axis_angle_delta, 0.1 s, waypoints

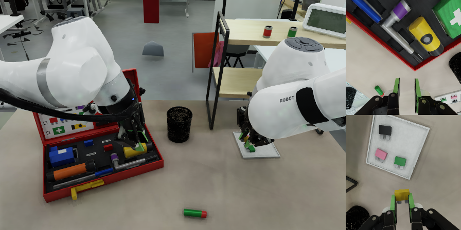R 434 -219 84, 22 3 -97, -88 -43 -22, 25. L 389 85 117, 1 -33 -94, 94 -31 12, 24. Camera -83 26 582, 79 -4 -61, -2 -100 3

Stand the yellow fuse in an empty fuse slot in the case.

right position: -1.0 2.1 1.0; rotation: 0.01 -0.39 0.92 9.3; gripper: 0.0
left position: -0.3 -1.0 1.2; rotation: -0.45 -0.10 -0.89 10.1
